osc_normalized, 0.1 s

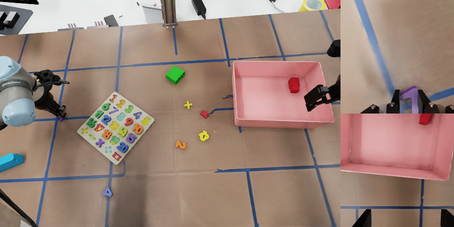R 427 -410 251, 0 0 -100, 0 -100 0, 87. L 568 466 15, 0 0 -100, -32 -95 0, 26. Camera 186 -21 808, 41 4 -91, -4 -100 -6

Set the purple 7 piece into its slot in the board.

[0.000, 0.000, 0.000, 0.000, 0.000, 0.000, -1.00, 0.004, -0.068, 0.055, -0.001, -0.006, -0.070, 1.00]
